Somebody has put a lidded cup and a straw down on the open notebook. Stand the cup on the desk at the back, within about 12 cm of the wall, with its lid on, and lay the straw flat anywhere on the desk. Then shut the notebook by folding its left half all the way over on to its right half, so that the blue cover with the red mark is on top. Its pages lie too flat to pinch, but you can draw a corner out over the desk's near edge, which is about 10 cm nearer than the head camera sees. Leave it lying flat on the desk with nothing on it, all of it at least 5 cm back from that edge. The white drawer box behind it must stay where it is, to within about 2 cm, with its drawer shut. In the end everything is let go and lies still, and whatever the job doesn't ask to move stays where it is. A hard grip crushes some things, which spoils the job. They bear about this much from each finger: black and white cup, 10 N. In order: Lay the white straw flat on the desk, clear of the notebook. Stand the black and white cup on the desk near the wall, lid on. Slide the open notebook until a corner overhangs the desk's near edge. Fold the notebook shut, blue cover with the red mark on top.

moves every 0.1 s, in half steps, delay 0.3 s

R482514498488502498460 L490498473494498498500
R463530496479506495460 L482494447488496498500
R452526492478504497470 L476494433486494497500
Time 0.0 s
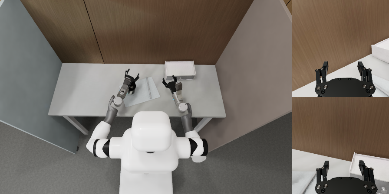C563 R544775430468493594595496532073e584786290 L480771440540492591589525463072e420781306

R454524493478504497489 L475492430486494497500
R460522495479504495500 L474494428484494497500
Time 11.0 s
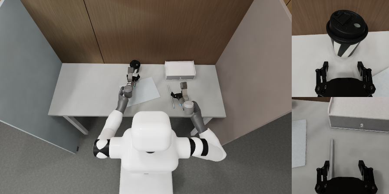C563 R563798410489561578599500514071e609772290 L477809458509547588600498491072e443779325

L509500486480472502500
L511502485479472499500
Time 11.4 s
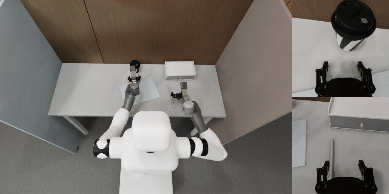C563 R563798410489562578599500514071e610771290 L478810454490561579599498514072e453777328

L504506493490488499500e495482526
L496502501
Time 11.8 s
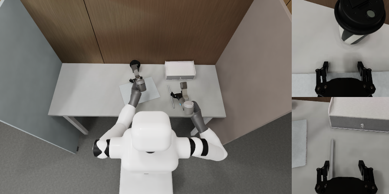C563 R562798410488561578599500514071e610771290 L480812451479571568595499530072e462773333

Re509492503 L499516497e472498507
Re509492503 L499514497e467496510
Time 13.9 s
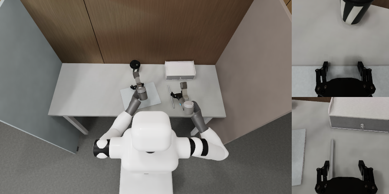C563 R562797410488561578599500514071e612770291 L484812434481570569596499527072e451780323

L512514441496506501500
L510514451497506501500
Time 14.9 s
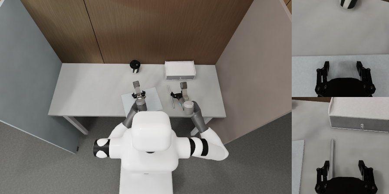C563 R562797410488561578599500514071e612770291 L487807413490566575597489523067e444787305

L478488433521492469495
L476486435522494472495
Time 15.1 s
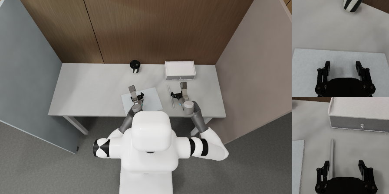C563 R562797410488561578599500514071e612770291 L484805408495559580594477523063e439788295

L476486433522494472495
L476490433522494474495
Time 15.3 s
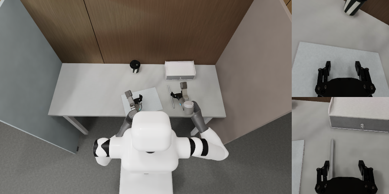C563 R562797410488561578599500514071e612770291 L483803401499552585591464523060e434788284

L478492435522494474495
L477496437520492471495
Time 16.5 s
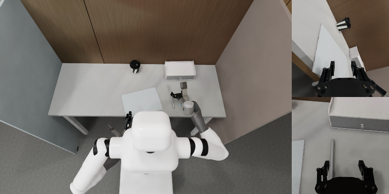C563 R562797410488561578599500514071e612770291 L471798365510509599540409504040e412763247

L491528476499500483500
L493530478503500478500
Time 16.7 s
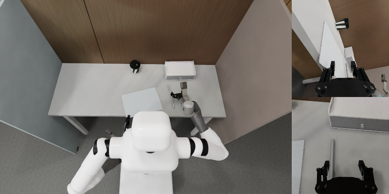C563 R562797410488561578599500514071e612770291 L469800358512504599528404500040e410761245

L491536478501500479500
L493532489499500485500
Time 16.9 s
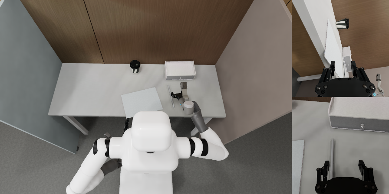C563 R562797410488561578599500514071e612770291 L468803355512502599521402500040e411759243

L497526497499500491500
L499520502500500494500
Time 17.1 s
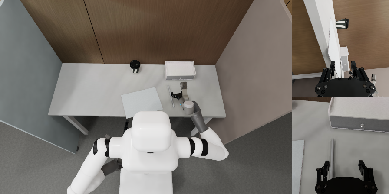C563 R562797410488561578599500514071e612770291 L468805353512500599512401499040e412760242

L499516504500500494500
L497514503500500494500
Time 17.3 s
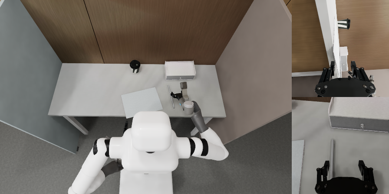C563 R562797410488561578599500514071e612770291 L467809352513500599508400499040e413760242

L497514503500498494500
L497514503500498494500
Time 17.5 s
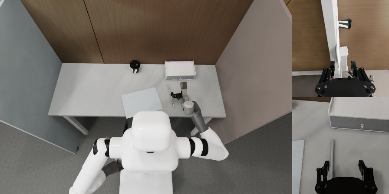C563 R562797410488561578599500514071e612770291 L467811352513500599505400499040e414761242

L499512502
L499506502
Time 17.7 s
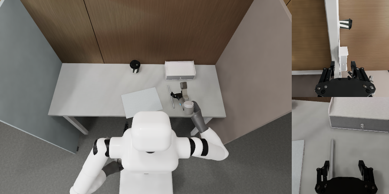C563 R562797410488561578599500514071e612770291 L467812352513500599503400500040e415762242

hold
hold
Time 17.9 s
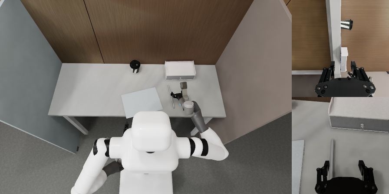C563 R562797410488561578599500514071e612770291 L467813352512500599501400500040e416762242

hold
L500500519499500497478
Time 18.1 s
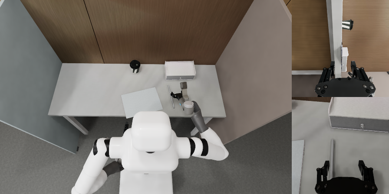C563 R562797410488561578599500514071e612770291 L467814352512500599501400500040e416763242

L503500535498500499478
L505496548502500501485
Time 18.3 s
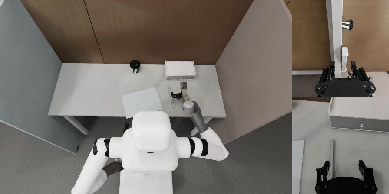C563 R562797410488561578599500514071e612770291 L467814352512500599501400500040e416763242

L504496552
L503498547
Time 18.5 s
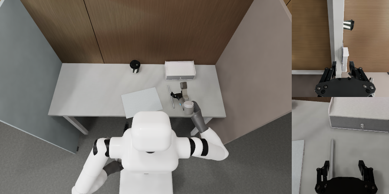C563 R562797410488561578599500514071e612770291 L467815354512501599500400501026e417764243

L503498541
L504498533
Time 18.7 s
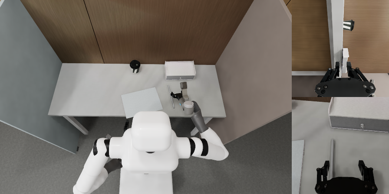C563 R562797410488561578599500514071e612770291 L468814359512500599500400500018e417766245

L503498528
L501498515500500500483
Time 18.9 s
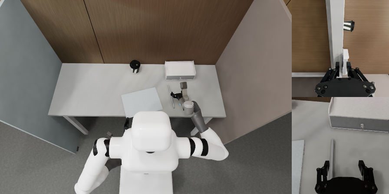C563 R562797410488561578599500514071e612770291 L468814363512500599500400500017e418768247

L500498506500500500483
L499498502500500500493
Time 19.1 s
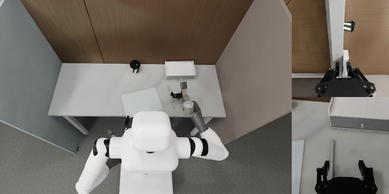C563 R562797410488561578599500514071e612770291 L469814366512500599500400500017e418770249

hold
hold
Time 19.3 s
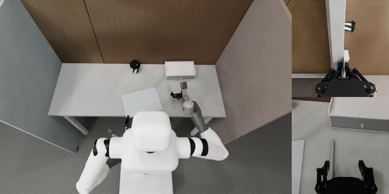C563 R562797410488561578599500514071e612770291 L469814367512500599500400500005e419770249

hold
L500482500497500516499
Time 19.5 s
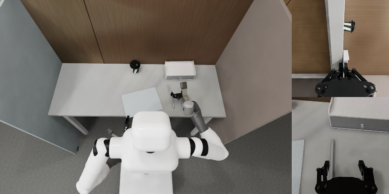C563 R562797410488561578599500514071e612770291 L469814367512500599500400500002e418770249

L500462500492502531499
L502452501490504537498
L503452499490506537498
L506452502492506535498
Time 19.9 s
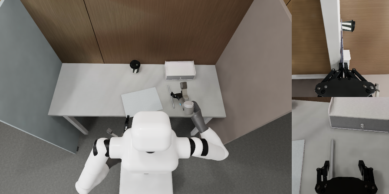C563 R562797410488561578599500514071e612770291 L469812368512503599508400502002e417769249

L509454505492508535498
L510456514492510535498
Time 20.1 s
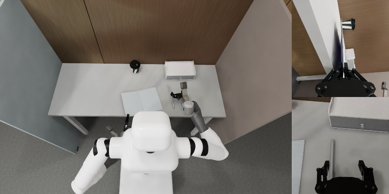C563 R562797410488561578599500514071e612770291 L469807368513508599522403505002e412766250

L510456520494510536499
L506472513497506520498
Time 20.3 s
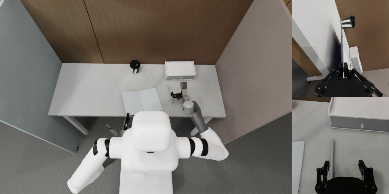C563 R562797410488561578599500514071e612770291 L469803368514513598536407508002e407764252

L503488505
hold
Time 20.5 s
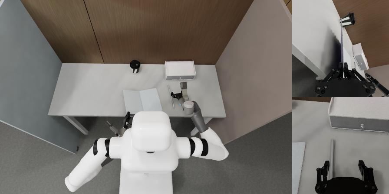C563 R562797410488561578599500514071e612770291 L470799370515518597548413509002e404763254

L501496503
L500496500
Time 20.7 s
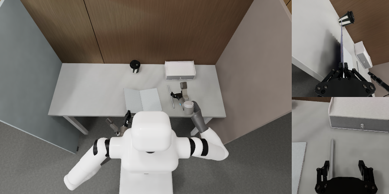C563 R562797410488561578599500514071e612770291 L471796371516520597553416509002e403763255

hold
hold
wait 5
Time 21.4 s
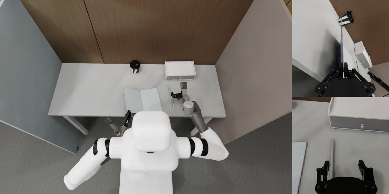C563 R562797410488561578599500514071e612770291 L471796371516520597553416509002e403763255

L506486513499504515499
L513470525496510530499
L516462535496512537499
L517462537498512537499
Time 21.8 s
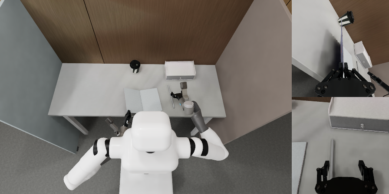C563 R562797410488561578599500514071e612770291 L471796371516521597555417509002e403763256

L518464540499512535499
L520466541500512536498
